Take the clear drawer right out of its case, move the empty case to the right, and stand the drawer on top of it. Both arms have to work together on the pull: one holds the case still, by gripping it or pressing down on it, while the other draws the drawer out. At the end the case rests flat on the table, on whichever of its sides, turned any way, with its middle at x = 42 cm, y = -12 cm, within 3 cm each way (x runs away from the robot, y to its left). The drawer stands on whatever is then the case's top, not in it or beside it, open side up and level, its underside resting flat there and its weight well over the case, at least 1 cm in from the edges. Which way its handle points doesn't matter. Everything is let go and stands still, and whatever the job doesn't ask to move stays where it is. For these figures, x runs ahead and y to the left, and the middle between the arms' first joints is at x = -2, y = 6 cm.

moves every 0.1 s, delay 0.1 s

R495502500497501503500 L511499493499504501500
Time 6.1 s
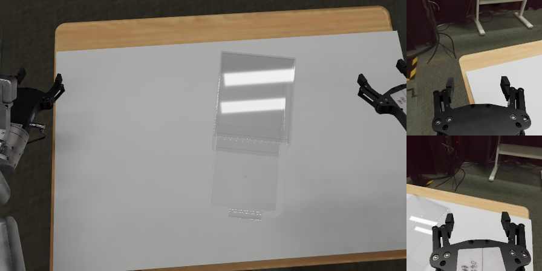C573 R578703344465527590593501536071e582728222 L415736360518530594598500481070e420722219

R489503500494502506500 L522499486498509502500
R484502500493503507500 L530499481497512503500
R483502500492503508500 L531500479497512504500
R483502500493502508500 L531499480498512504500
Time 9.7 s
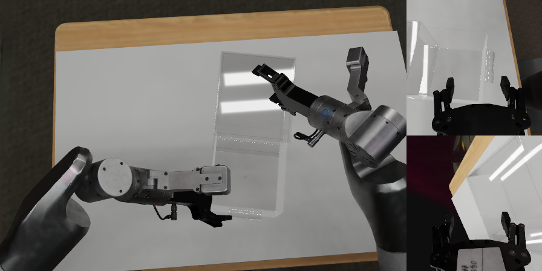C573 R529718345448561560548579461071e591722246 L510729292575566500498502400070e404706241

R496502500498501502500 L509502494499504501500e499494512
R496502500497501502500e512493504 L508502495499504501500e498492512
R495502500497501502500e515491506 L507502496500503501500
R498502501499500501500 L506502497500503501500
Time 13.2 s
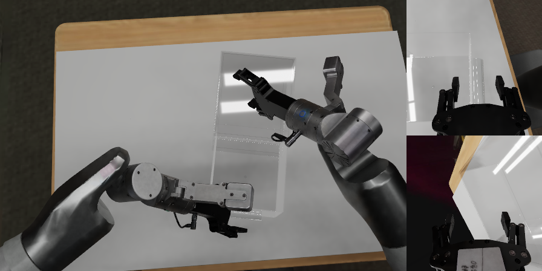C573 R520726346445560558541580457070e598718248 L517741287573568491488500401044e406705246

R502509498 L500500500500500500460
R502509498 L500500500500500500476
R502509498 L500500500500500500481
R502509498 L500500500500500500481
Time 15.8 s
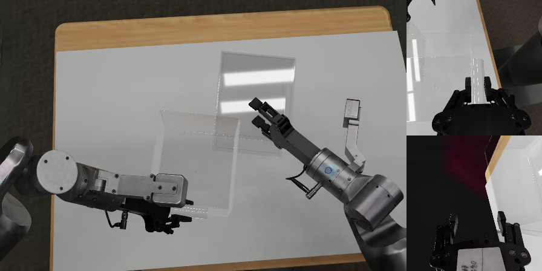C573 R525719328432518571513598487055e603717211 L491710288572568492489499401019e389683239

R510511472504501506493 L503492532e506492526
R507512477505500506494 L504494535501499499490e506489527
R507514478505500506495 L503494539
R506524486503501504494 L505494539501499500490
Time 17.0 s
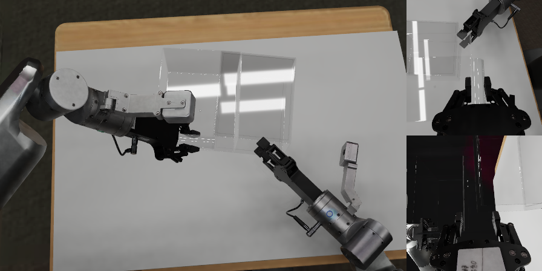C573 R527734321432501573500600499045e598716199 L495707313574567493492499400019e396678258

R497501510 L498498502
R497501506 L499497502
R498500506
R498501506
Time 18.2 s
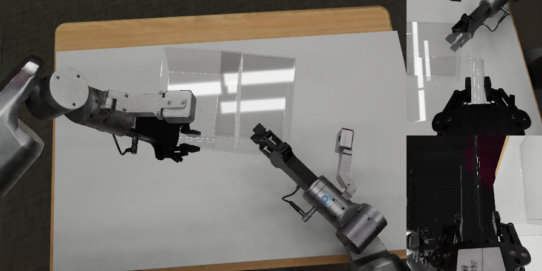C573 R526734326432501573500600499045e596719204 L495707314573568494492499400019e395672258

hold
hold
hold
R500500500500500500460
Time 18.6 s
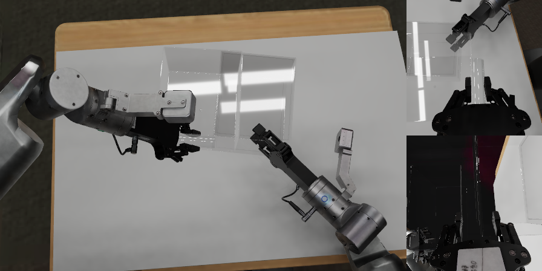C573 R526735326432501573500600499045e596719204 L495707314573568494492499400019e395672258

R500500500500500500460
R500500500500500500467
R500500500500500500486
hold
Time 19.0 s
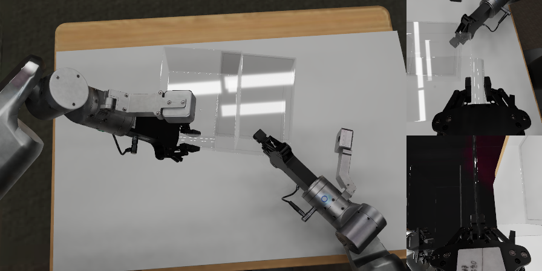C573 R526735326432501573500600499003e596719204 L495707314573568494492499400019e395672258

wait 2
R503497498
R506494497
R516492493501498500498 L507499498
R525492490501497500498 L513499496500499501490
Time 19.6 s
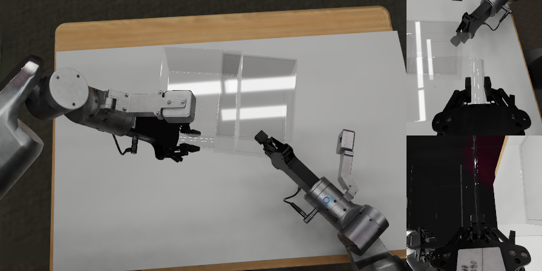C573 R528734324430501572500600498003e599717203 L495707314573568494493500400019e395672259

R532494488501497500498 L521500492e504497507
R534496485501497500498 L526499491501500500490e505499509
R527497489 L520500492
R527500490500498499498 L523500490500500500490
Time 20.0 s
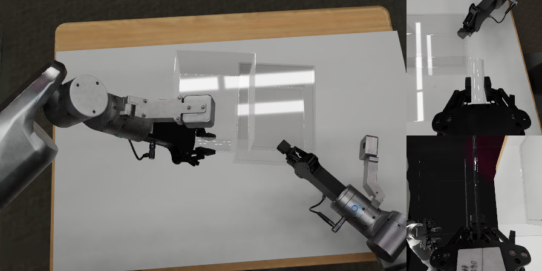C573 R539733319428501569500600499003e605711199 L503707311573568496494501400019e397672262

R530499487501497500498 L529501490
R528503490 L535500487499500500490
R520506493500499499498 L534500487
R510505496 L528500489500500500490
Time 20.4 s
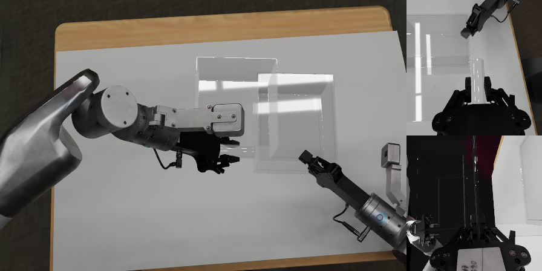C573 R548734314425501567500600499003e609707197 L514707308573569497496500400019e401674266

R506504500e497502500 L523501490
R502503501500500500530e496504499 L513500494
R502501501500500500530 L505500496
R501500501500500500523
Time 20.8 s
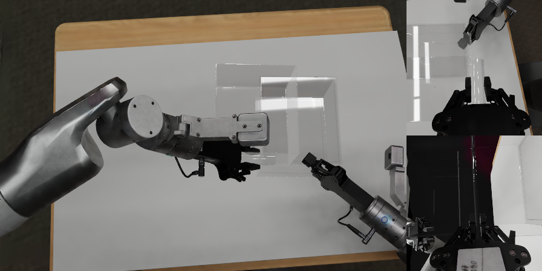C573 R549735314425501566500600499025e609707197 L520707305573568497496500400019e405676269

R501500501501500500506
hold
hold
hold
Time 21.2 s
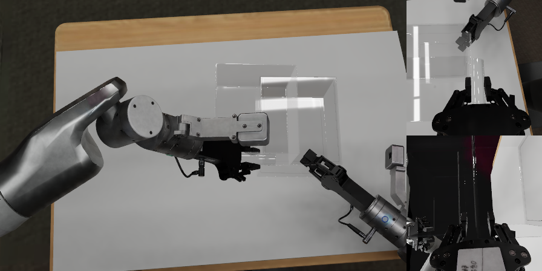C573 R549735314425500566500600500030e610706196 L520707305573568497496500400019e405677269

R505500493 L502501500
R510500487 L504501500
R518500480 L515501504
R523499477 L524503508
R530498481499500499520 L532503509
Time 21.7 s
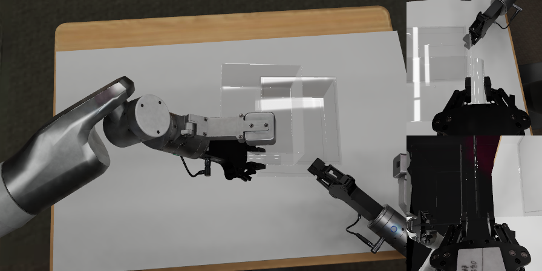C573 R555734307425499566499600500030e611702192 L525707306573568497496500400019e409678272

R533497487499500499520 L533503510
R531497492500501499514 L529503509
R527498495500500499519 L524502508
R522498497500500499517 L519502507
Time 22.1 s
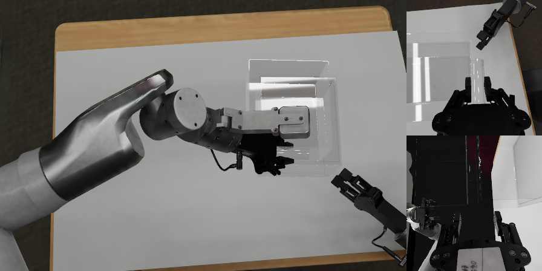C573 R566733303425499566499600500054e614696189 L537709309573568497496500400019e418679278

R519498499500500499512e502495499 L516502506
R515498498 L513502505
R513498499 L510501504e507493506
R510499499 L508501504e504491505
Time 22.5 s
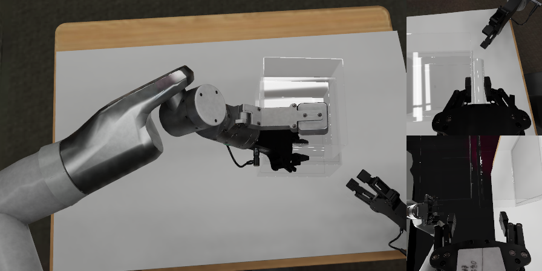C573 R572732302425500566499600500065e615694189 L542709309573568496496499400019e424679281

R507499499 L506501504
R506499499 L507501503
R506500499 L507501502
R506500500 L507501503
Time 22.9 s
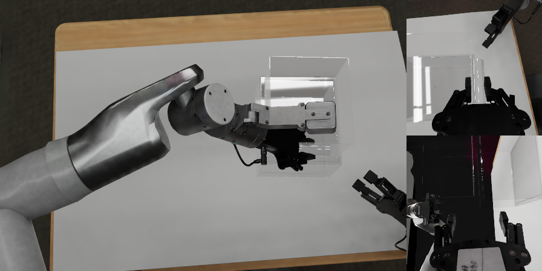C573 R575731301425500566499600500065e616693189 L545710310573568497496500400019e425678282

R504500500 L506501503
R503499500e505494502 L503500502
Re505494501
hold
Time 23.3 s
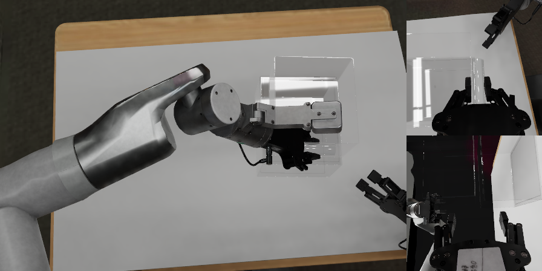C573 R576731302425500566500600500065e617693189 L547710310573568497496500400019e427678282

L500500502
L500500502
hold
hold
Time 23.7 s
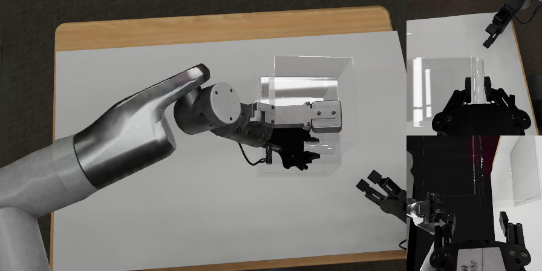C573 R576731301425500566500600500065e617692189 L546710311573568497496500400019e427678282

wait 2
L499503501500499500490
L498506502
L497509501
L497511501499499500490
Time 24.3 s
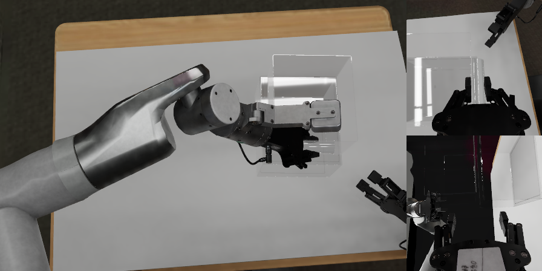C573 R576731301425500566500600500065e617692189 L546711311573568498497501400019e427679282

L497509501
L499507500
L499504500500500500527
L499503499500500500527
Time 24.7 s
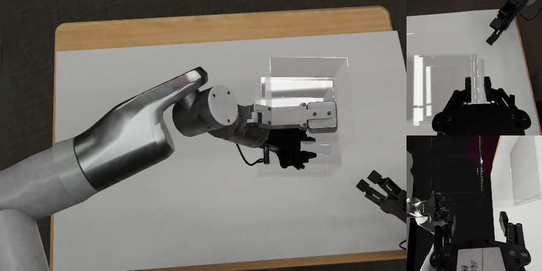C573 R576731301425500566500600500065e617692189 L546714312573568498497500400022e426680282

L499502499500499500522
L499502499499500500506
L499502498e498496500
L499502499
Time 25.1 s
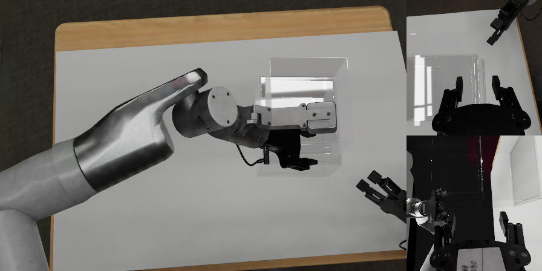C573 R576731301425500566500600500065e617692189 L546714311573568498497500400045e426680282

hold
L498493500
L496486499
L491474499500500500511
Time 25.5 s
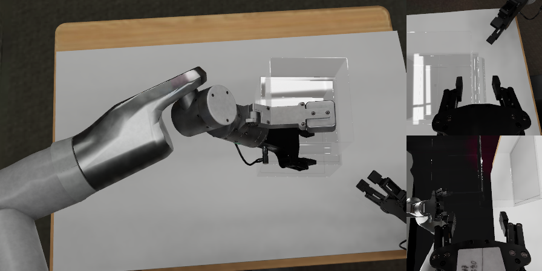C573 R576731301425500566500600500065e617692189 L545712312573569498498500400045e425678282

L486468498500500500511
L485468500501500499521
L486473499501500499515
L492485499500500500510e492485499
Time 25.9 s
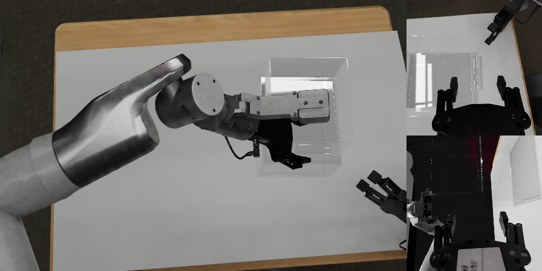C573 R576731301425500566500600500065e617692189 L539701312573568499499500400067e422673282

L498494499e497489501
hold
hold
hold
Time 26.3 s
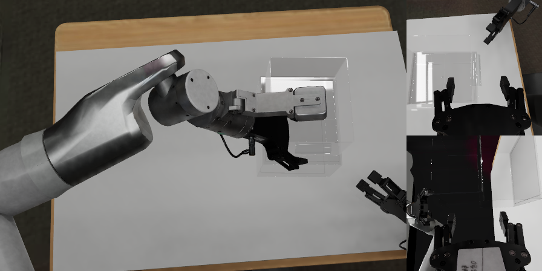C573 R576731301425500566500600500065e617692189 L539699312573568499498500400069e420671281

hold
hold
hold
hold
hold
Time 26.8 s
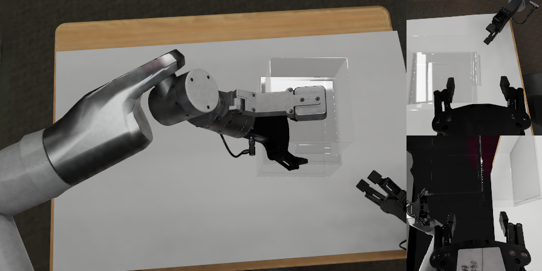C573 R576731301425500566500600500065e617692189 L539699312573568499498500400069e420670281

hold
hold
hold
hold
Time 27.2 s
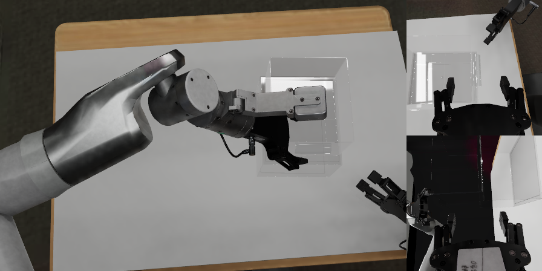C573 R576731301425500566500600500065e617692189 L539699312573568499498500400069e420670281

hold
hold
hold
hold
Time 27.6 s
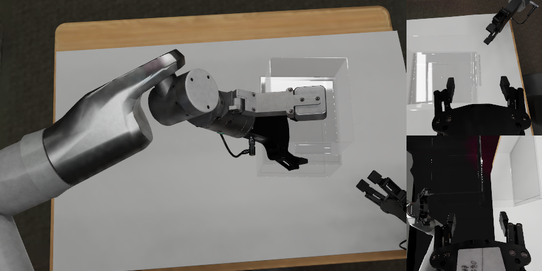C573 R576731301425500566500600500065e617692189 L539699312573568499498500400069e420670281

hold
hold
hold
hold
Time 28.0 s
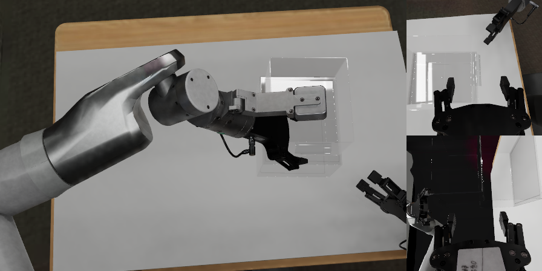C573 R576731301425500566500600500065e617692189 L539699312573568499498500400069e420670281

done
